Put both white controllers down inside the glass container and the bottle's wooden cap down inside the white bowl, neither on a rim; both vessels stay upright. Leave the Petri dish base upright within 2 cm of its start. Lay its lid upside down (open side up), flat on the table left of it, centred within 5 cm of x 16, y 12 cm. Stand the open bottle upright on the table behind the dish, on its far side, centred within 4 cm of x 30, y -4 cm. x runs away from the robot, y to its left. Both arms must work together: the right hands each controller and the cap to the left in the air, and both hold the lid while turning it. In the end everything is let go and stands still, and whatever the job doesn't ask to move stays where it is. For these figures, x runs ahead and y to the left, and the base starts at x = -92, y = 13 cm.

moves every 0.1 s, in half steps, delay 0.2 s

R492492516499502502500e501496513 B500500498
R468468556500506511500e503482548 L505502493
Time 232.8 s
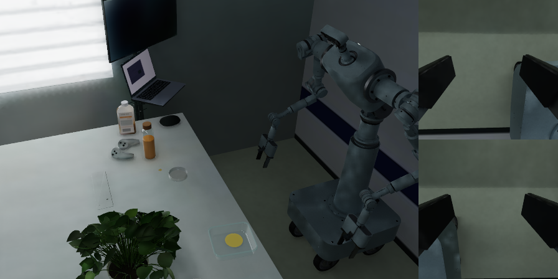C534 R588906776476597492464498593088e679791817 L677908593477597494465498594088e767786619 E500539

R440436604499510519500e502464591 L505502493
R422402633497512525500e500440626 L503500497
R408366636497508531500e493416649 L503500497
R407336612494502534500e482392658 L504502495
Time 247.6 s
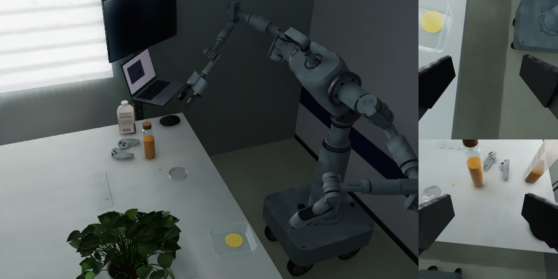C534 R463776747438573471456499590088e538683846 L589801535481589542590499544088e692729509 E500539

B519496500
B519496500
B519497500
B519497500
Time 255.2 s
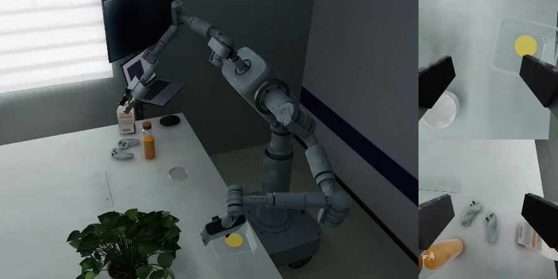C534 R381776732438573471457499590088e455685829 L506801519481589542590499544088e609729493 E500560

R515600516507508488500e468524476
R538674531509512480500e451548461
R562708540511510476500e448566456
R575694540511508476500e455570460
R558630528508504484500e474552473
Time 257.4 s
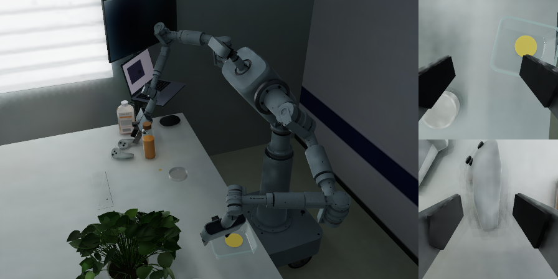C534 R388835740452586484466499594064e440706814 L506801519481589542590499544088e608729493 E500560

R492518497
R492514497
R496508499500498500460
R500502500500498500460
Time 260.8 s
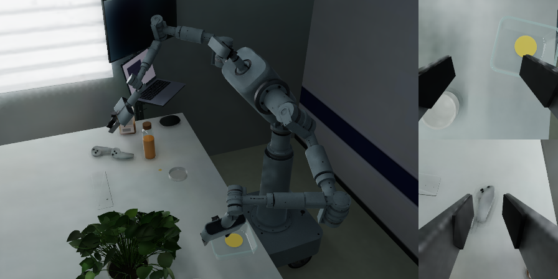C534 R361802718436576486461483590052e433692797 L506801520481589542590499544088e608729493 E500560

R500498500500500500516
hold
hold
hold
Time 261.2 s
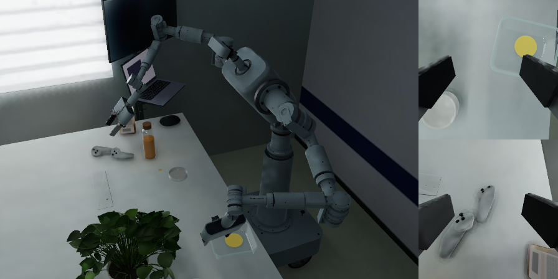C534 R361802719436576487461483590088e433692797 L506801520481589542590499544088e608729493 E500560

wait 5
R491500501500502500500e499504497
R473498499502506501500e493514489
R452494497504510500500e489524477
R437494496506514496500e486534469
R430500498507518494500e485544460
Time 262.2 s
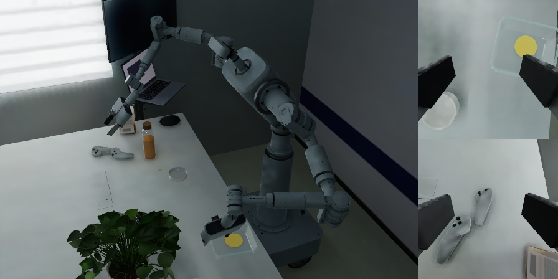C534 R353801719436576493466480592088e431696793 L506801520481589542590499544088e608729493 E500560

R437510498505522487500e483552453
R452522502504522478500e486558450
R472534500500522472500e489560449
R494548500495520466500e493562450
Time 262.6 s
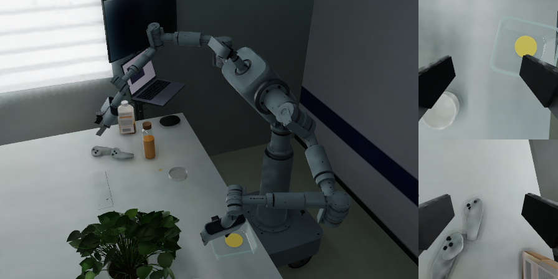C534 R341803720446584506478480595088e428706784 L506801520481589542590499544088e608729493 E500560

R513558498492516463500e496560452
R530564494489516460500e500558453
R539560491488512462500e502552458
R543552488488508468500e503542467
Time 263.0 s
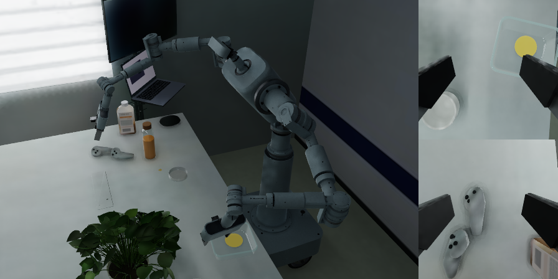C534 R344814720470595506485489598088e427716776 L506801520481589542590499544088e608729493 E500560

R536540490489506477500e504532478
R522524493492504486500e502520488
R510510497e502508494
hold
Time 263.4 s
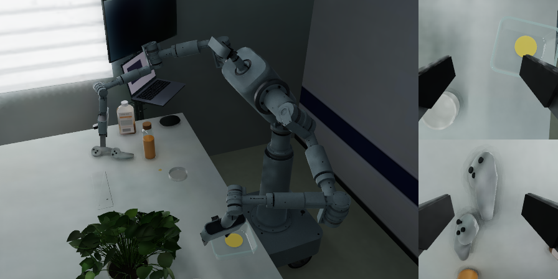C534 R351823718488599500488499599088e428724770 L506801520481589542590499544088e608729493 E500560

hold
hold
hold
R504510499500500500475
R509522499500500500475
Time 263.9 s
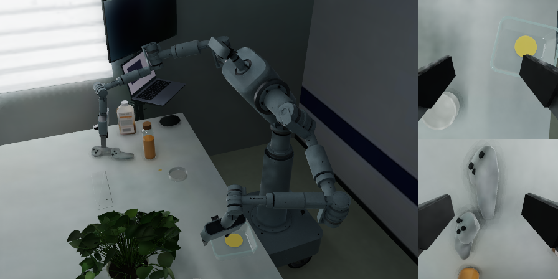C534 R351823718488599500488499599088e428725770 L506801520481589542590499544088e608729493 E500560

R509526499500502500492
R509526499
R511528500
R509520499
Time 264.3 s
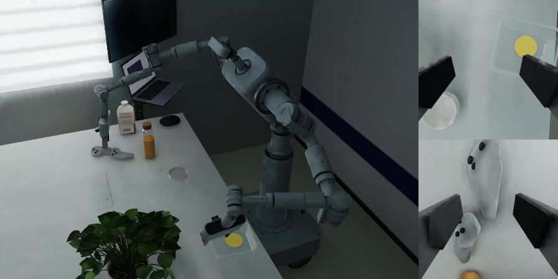C534 R353828718488599499489500599065e429727770 L506801520481589542590499544088e608729493 E500560

R503520499
R498526499
R498528499
R498526499
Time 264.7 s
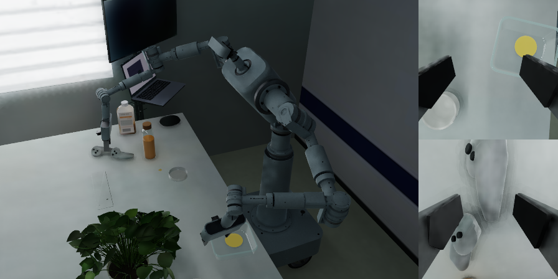C534 R354833718488599499489499599065e429729769 L506801520481589542590499544088e608729493 E500560

R500526500
R500524500
R498520499
R498516499
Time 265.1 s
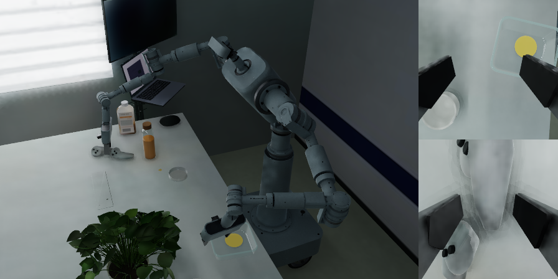C534 R354838718488599499489499599065e430732766 L506801520481589542590499544088e608729493 E500560

R500508500500500500460
R502502501500500500460
R500500500500500500460
R500500500500500500464
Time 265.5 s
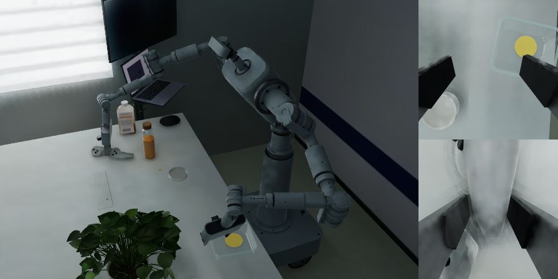C534 R353840717488599499489499599037e430733764 L506801520481589542590499544088e608729493 E500560

R500500500500500500465
R500500500500500500465
R500490500
R500476500
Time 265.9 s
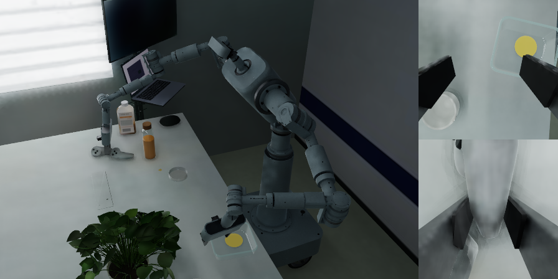C534 R353840717488599499489499599036e430733765 L506801520481589542590499544088e608729493 E500560

R500474500
R497474501
R498472499
R498474499
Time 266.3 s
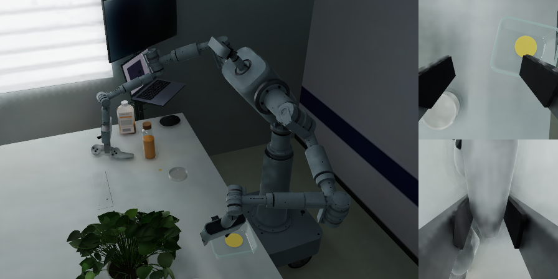C534 R354836717489599499489499599036e430731767 L506801520481589542590499544088e608729493 E500560

R500486500
hold
hold
hold
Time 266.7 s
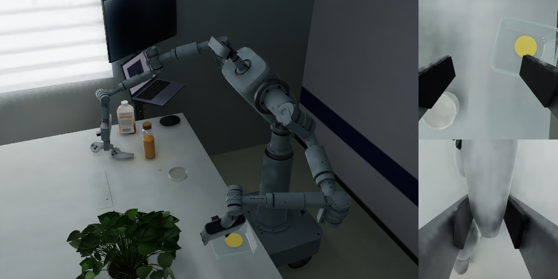C534 R354833717488599499489499599036e429728768 L506801520481589542590499544088e608729493 E500560

R503462469506482502490e495484485
R509390416516448508490e487452465
R510374408516444510490e487446465
R502436454506474506490e495472485
R499488491
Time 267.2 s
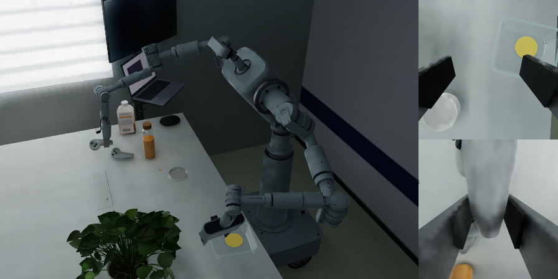C534 R356815705484599504462490592036e428724765 L505801520481589542590499543088e607729493 E500560

hold
hold
hold
R522506474503492499490e501506485
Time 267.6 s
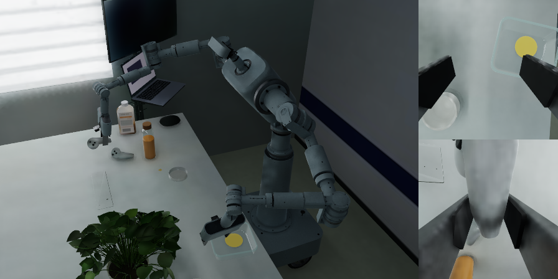C534 R355813704483598504460489591036e428722761 L506801520481589542590499543088e607729493 E500560

R583524405510472495490e506522447
R664538323517446495490e517540395
R735534267520426498490e532554361
R653518354511454500490e524534409
R674504355508452503490e537536401
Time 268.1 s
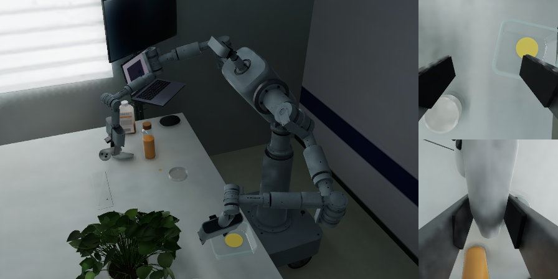C534 R387820674482598511431479570036e432728747 L504801521481589543591499542088e606729493 E500560

R769484308509426510490e569550357
R689486366501450503490e549534405
R677468392498458506490e556526416
R734440375493446514490e581530391
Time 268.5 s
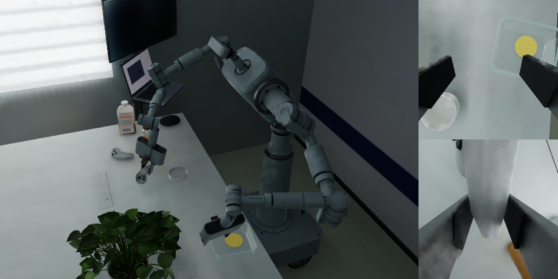C534 R432817639474596507410473533036e444737719 L507801520481589542590498544088e608729493 E500560

R732434384488448510490e582526404
R632454439492472505490e552512444
R553480477496490501490e520504480
R508498496
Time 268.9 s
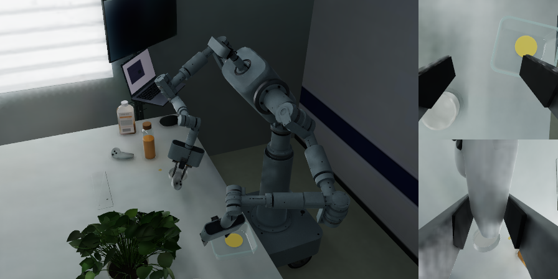C534 R468807621468594493406468509036e454741706 L506801520481589542590498544088e608729493 E500560

hold
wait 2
L495502507e494502500
L480504531506504502500e479508499
L460504562513512505500e461514496
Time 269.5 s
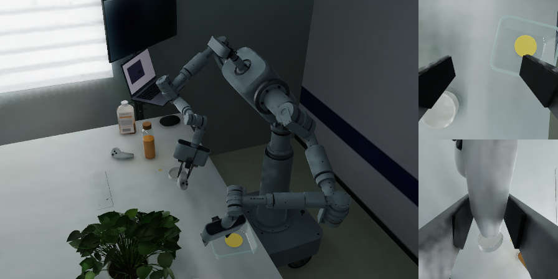C534 R469806620467594492406468508036e455741704 L505801521481588543590498544088e606730493 E500560

L446502589517516506500e440516495
L434496610518520509500e425516496
L430492628520524509500e407512498
L428486638521526508500e394502499
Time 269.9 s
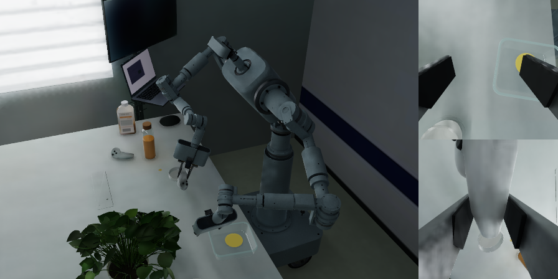C534 R469806620467594492406468508036e455741704 L495802538482582555594498533088e595732492 E500560

L432480643519526507500e382490503
L438476639515526506500e378476508
L448474630511526504500e374464513
L455476616508526503500e378450519
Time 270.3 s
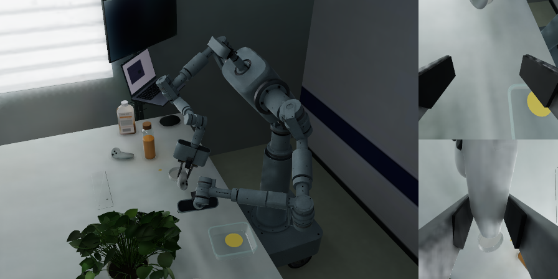C534 R469806620467594492406468508036e455741704 L481799569491572569599499514088e572730493 E500560

L464482598502522501500e385440524
L471486579497518501500e399434527
L476490559496516500500e412432530
L479494541494510500500e428434529
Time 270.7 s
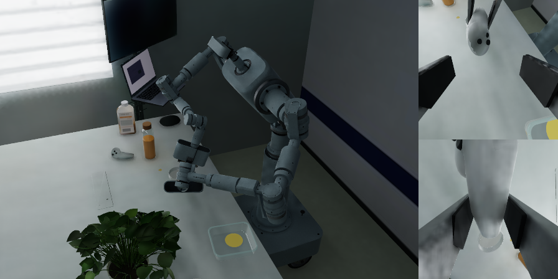C534 R469806621467594492406468508036e455741704 L473795591502569572600500498088e549719497 E500560

L484496526492508499500e446444525
L488498515494506500500e461456520
L493498508e479474511
Le494490504
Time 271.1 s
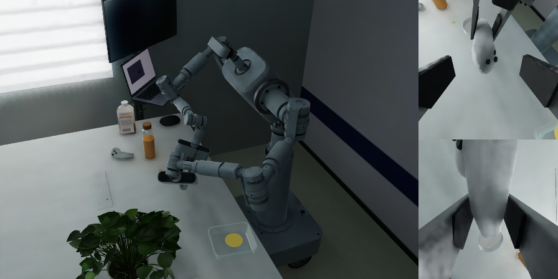C534 R468806621467594492406468508036e455741704 L469794598507572569600499491088e536708502 E500560

hold
hold
hold
hold
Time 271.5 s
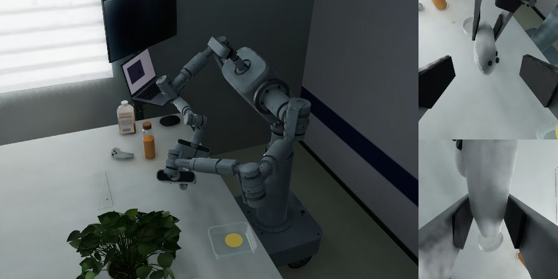C534 R468806621467594492406468508036e455741704 L469794598507573568600499490088e533706504 E500560

L497508509498506499500
L494516517498510499500
L493516519500510500500
L494514517500508500500
L495510513500506500500
L500510513500504500487
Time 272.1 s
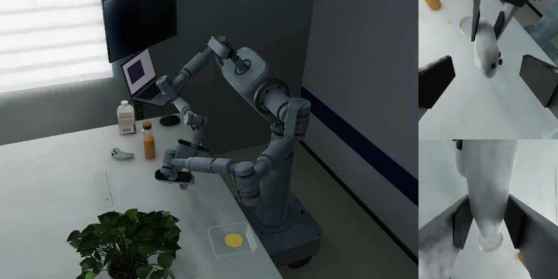C534 R469806620467594492406468508036e455741704 L468797601511573567599499484088e529708507 E500560

L502512511500500500487
L503512510
L501510509
L501508509
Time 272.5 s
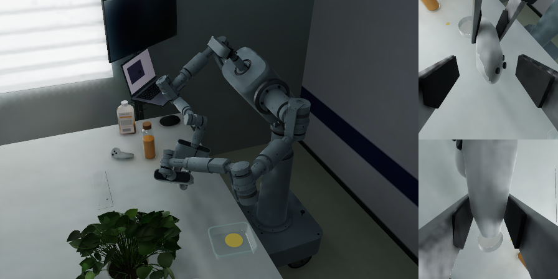C534 R469806621467594492406468508036e455741704 L468799604512573567599500483076e527709509 E500560

L502508507
L502508507
L502506507
L502506505
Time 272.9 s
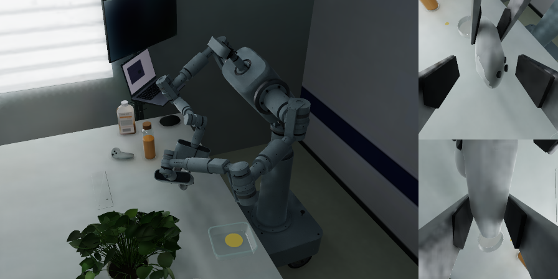C534 R469806621467594492406468508036e455741704 L468801605512573567599499483076e527710509 E500560

L502506505
L500506504
L500504504
L500504504
